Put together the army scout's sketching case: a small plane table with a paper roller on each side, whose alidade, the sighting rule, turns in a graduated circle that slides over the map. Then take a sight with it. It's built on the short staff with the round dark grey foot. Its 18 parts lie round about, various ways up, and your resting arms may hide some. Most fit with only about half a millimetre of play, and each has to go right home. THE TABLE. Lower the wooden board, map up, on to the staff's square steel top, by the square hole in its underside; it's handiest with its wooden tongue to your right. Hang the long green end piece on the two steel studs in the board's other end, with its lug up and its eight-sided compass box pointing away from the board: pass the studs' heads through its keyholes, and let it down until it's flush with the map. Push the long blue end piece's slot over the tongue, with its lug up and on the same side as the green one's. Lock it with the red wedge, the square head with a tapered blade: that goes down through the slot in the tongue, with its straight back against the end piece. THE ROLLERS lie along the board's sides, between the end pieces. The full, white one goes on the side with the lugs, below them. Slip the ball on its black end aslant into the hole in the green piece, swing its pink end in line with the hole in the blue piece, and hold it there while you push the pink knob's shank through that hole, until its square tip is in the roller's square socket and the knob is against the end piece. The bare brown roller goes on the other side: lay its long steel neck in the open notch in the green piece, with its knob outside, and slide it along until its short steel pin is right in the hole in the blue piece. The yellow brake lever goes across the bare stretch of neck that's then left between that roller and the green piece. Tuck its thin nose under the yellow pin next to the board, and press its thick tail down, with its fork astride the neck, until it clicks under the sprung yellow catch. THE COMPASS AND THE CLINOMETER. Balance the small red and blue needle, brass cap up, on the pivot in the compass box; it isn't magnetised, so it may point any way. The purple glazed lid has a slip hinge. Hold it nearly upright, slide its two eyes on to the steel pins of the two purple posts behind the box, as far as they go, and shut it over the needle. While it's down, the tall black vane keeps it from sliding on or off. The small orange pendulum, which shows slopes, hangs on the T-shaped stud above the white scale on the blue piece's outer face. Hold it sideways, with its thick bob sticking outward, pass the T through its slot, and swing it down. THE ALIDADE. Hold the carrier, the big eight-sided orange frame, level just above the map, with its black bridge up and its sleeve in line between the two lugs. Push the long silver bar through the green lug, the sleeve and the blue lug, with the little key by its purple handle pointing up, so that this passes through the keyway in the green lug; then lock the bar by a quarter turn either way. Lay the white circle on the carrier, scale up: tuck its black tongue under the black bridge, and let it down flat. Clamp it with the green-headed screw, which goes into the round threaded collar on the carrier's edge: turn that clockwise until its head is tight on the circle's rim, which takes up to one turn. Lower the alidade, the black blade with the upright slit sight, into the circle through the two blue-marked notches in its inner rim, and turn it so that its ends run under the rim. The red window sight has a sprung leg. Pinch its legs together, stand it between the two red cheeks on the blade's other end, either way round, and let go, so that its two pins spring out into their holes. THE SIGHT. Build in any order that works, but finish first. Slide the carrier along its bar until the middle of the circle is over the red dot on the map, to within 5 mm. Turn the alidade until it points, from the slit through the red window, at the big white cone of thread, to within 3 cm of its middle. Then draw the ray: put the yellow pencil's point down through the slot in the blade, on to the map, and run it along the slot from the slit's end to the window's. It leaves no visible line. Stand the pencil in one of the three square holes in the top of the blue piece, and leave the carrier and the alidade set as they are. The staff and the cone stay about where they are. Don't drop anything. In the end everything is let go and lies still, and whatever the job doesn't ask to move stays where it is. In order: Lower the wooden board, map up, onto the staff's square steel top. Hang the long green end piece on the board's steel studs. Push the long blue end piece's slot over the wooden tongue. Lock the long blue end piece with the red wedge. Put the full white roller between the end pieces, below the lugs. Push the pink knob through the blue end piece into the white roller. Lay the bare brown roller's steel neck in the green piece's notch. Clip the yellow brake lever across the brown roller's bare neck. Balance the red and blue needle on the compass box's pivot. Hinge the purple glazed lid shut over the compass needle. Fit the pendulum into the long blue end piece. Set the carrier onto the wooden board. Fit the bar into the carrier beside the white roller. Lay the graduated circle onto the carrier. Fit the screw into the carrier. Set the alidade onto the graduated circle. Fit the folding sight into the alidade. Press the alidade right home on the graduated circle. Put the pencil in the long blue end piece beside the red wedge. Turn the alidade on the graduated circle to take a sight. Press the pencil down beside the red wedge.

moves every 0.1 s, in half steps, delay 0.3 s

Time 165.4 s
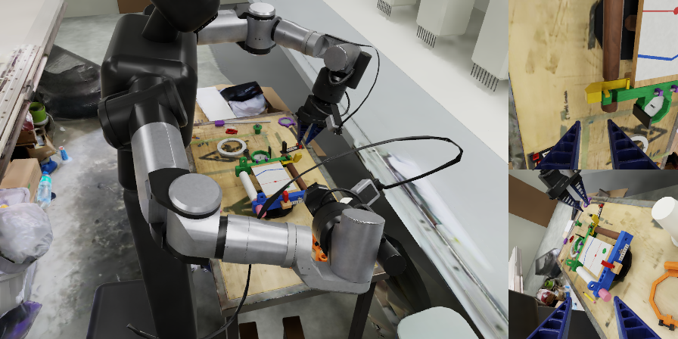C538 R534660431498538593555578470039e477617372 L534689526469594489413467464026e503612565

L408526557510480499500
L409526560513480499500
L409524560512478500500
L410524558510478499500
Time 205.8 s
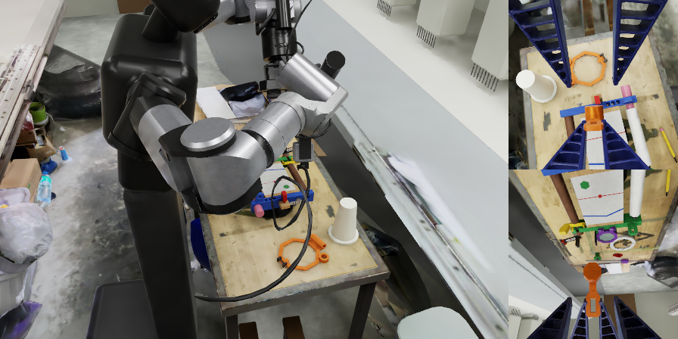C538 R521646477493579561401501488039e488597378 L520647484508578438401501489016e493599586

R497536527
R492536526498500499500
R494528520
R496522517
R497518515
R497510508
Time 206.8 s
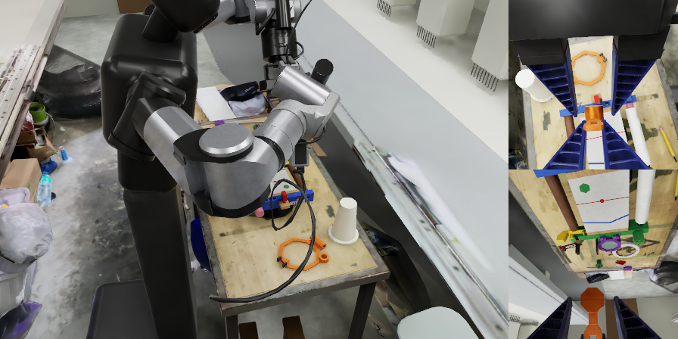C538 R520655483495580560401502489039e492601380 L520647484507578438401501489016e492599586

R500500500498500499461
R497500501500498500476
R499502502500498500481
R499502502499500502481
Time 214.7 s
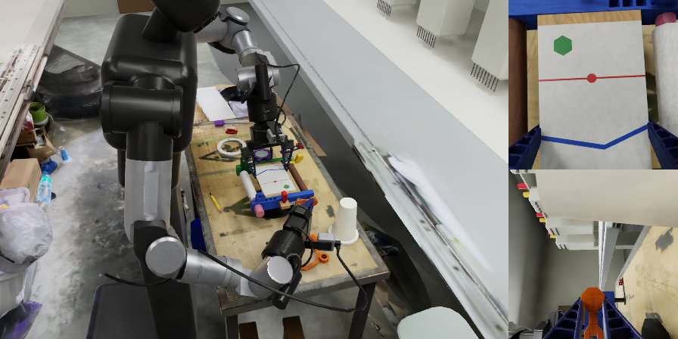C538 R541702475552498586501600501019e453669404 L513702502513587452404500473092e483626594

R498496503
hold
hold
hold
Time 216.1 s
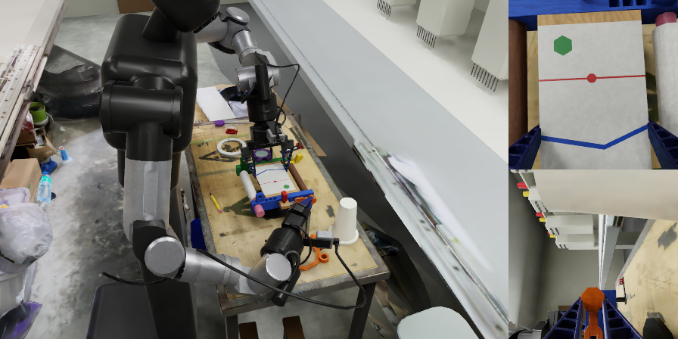C538 R541701477552498585502600502019e452669405 L513702502513587452404500473092e483626594

R500500500
R500500500500500500490
hold
hold
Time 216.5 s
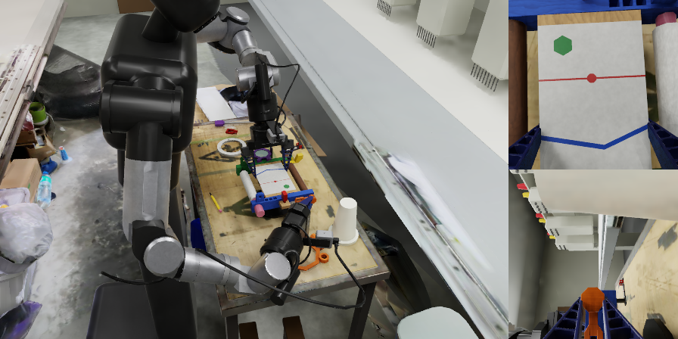C538 R541701477552498585502600501019e451669405 L513702502513587452404500473092e483626594

hold
hold
R500500500499498502490
R499500502497494501490
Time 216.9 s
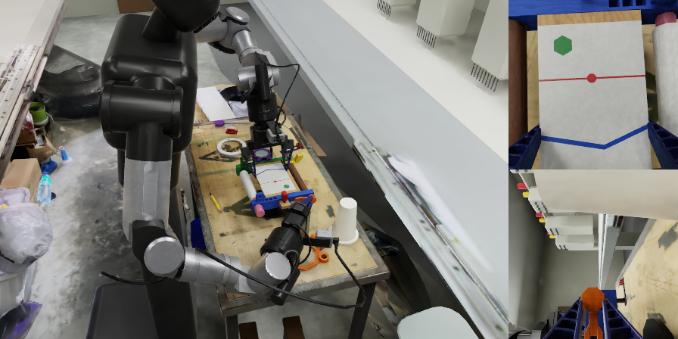C538 R541701477552498585502600501019e452669405 L513702502513587452404500473092e483626594

R501500503
R499500504
R498500506
R500500507
R499500504
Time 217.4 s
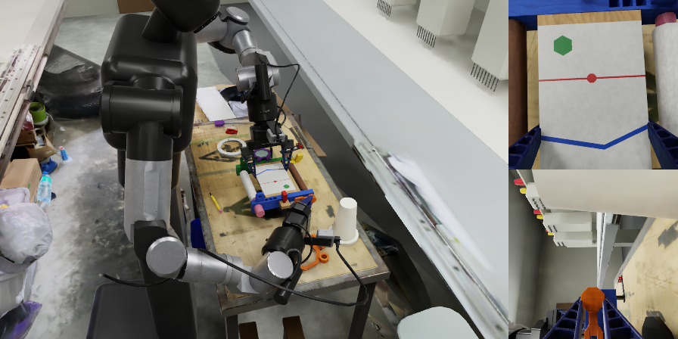C538 R541701478550499586501600500019e453669404 L513702502513587452404500473092e483626594

hold
hold
hold
R502500501
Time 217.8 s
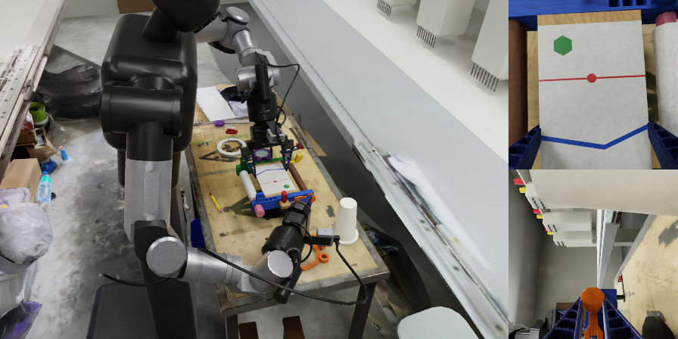C538 R541701478550499587501600500019e453669404 L513702502513587452404500473092e483626594

R506500502500502500490
R504504501496502509490
R503508499492500519490
R499508497493500522490
R498508499493500522490
R497510498492500526490
R497512498489500531490
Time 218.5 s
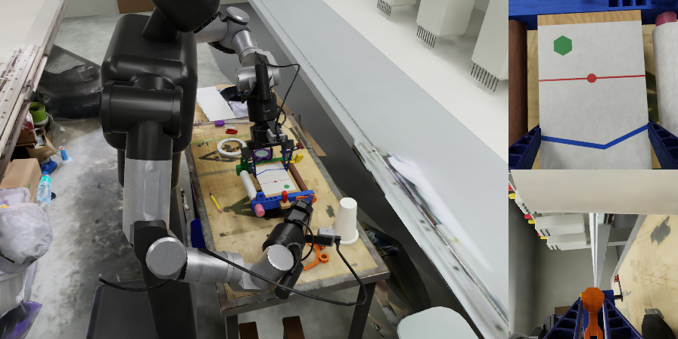C538 R541702479550506586491600498020e453667401 L513702502513587452404500473092e483626594

R496512499488498533490
R496512499488498533490
R494512498488498533490
R494510498488498533490
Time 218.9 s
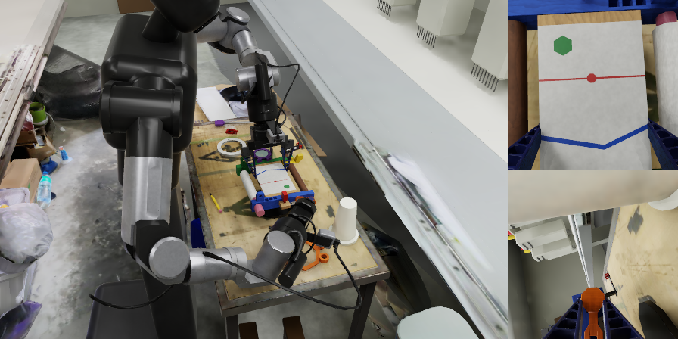C538 R541705478547525585466594491019e457660392 L513702502513587452404500473092e483626594

R491510499488498533490
R491510499488498533490e551456481
R491510499490498534490e551460488
R491508499490498534490
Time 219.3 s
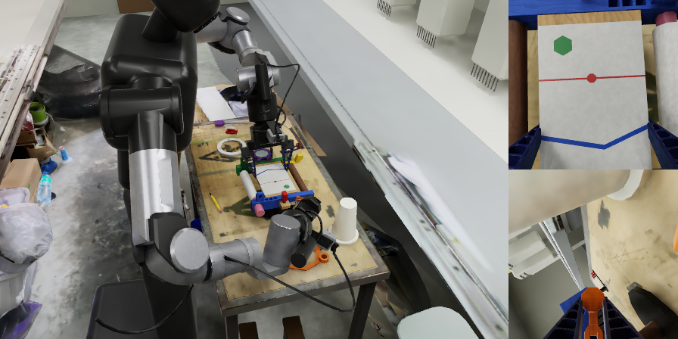C538 R539707478539541583445582485019e465651384 L513702502513587452404500473092e483626594

R489508498488498533490
R491508496488498533490
R489508495490498534490
R489508495490498534490
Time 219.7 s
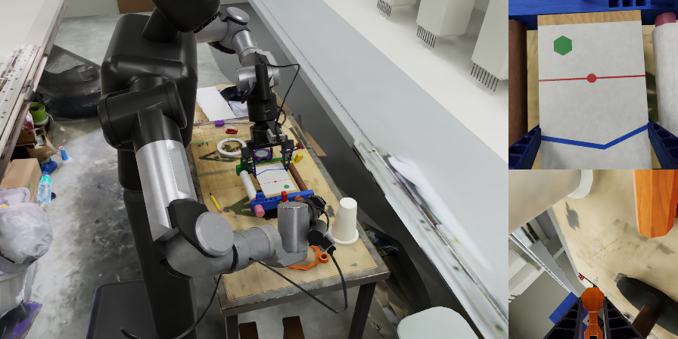C538 R537710478524557578423561479019e478642382 L513702502513587452404500473092e483626594

R489508495490498534490
R489506495489498536490
R487506494489498536490
R487504494490498534490
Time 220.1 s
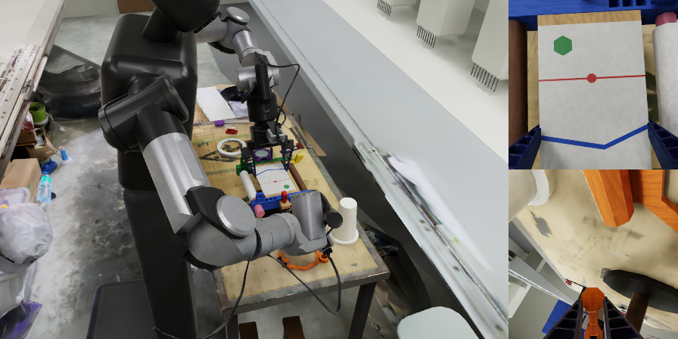C538 R535711477510566575412541476019e486636384 L513702502513587452404500473092e483626594

R490504493489500531490
R492504495491500528490
R495502497495500516490e511508517
hold
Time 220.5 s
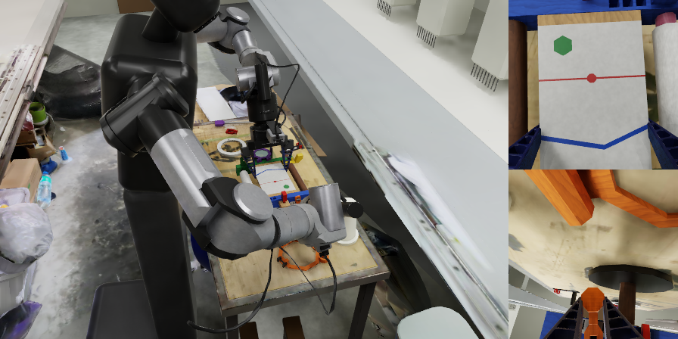C538 R532712476489572569404512473019e494635389 L513702502513587452404500473092e483626594

hold
hold
hold
R500500500500500500516 L500502500500500500514
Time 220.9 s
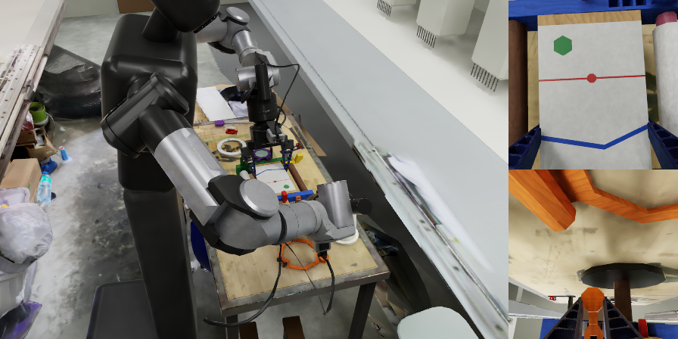C538 R532712476485572567404505473019e496635391 L513702502513587452404500473092e483626594

R500500500500500500516 L500502500500500500510
R500500500502500501512 L499500502500500500508
L498502503
L498504503
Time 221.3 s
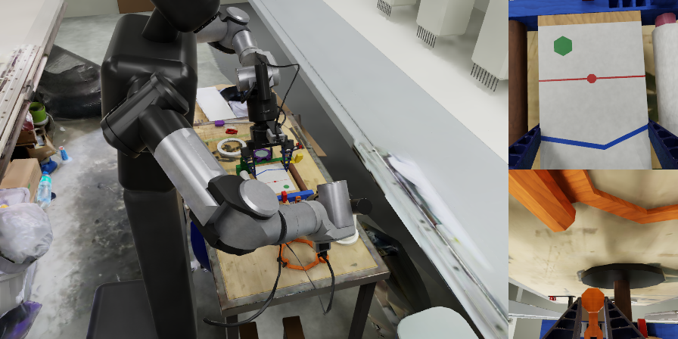C538 R532712476485573567404505473027e496635391 L513702502513587452404500473096e483626594

L499504504
L499504504
L499504504
L499504504
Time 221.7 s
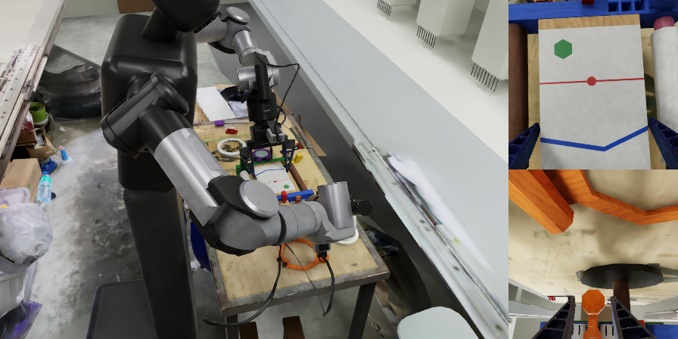C538 R531712476484572568404504473034e496635391 L513701501514586451404500473100e483626594

R502492494 L497496508
R503486488 L497488512
R505476477 L495476516
R506470473 L495468518
R507468471 L495466518
R505470474498500499500 L495468518
R504482486 L495482511
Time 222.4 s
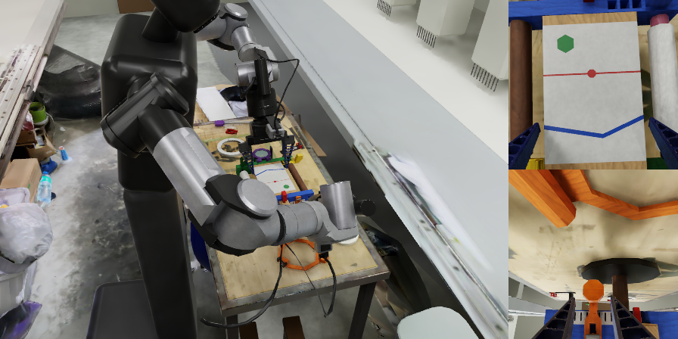C538 R532709472484572568404504473034e495633389 L512698504513586452404499473100e482623596

R501492498 L498496503
R501496503
hold
hold
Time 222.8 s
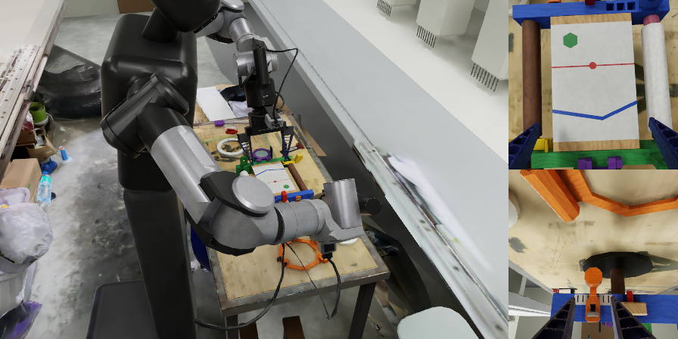C538 R533704468485573567404504473034e494630387 L512693506514586451404500473100e479619599

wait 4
R485502490498482492494 L503492521491488511500
R471504479494466484494 L504484541481478521500
R462504470491454477500 L517480566477466528500
R454506465490444475500 L516478575473460535500
R450506463489442473500 L520478582472456536500
R450506463489442473500 L520476582470456535500
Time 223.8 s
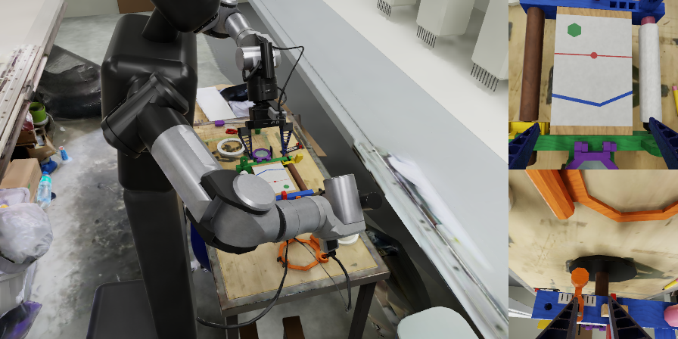C538 R529704465479576562411511457028e495629387 L511690512509583445408486464100e473616603

R455504463490440475500 L519476584470456535500
R457506463492440476500 L518478586470458538500
R464506460491440477500 L516480585470458538500
R467506459493438478500 L518480586472456536500
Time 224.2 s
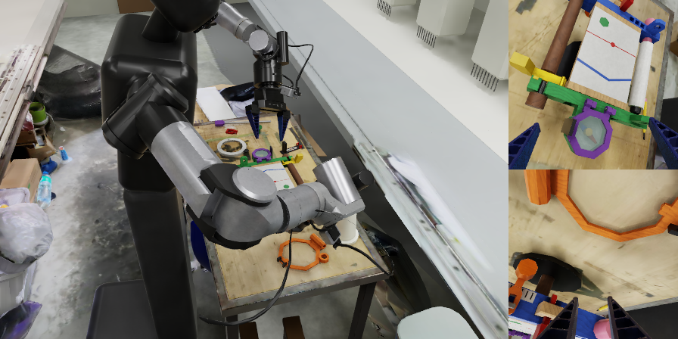C538 R518706456472586543446522419028e495624386 L513684529506568427434448446100e459611610

R477504461494436480500e500502500 L515480586472458536500
R481506459493436481500e501504503 L515478586470460538500e475516505
R486506462495436485500 L515480584473460537500e478518505
R487506458494436487500 L515480576473460535500
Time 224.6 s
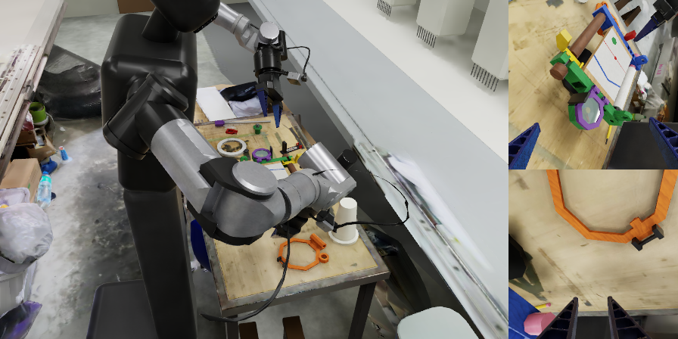C538 R512707448471592526486523404028e496622385 L515679543511554417465424446100e453611612

R490504460495436485500 L510484561478468526500
R490504460495434485500 L509490549484476521500
R494506462493434486500 L504496527492488512500
R495506463493434486500 L502502511
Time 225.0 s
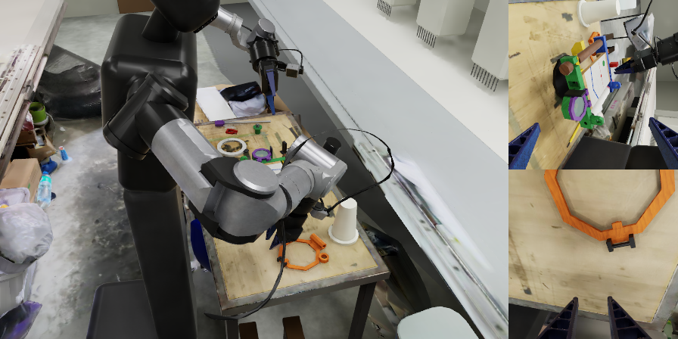C538 R510708440474596509536518408028e496621385 L518674558523540411500409459100e449613613

R498504470493434488500 Le491518499
R501504472494434491500e495506497 Le490520501
R508506481494434491500e497510501 L503498502
R507508486493434493500
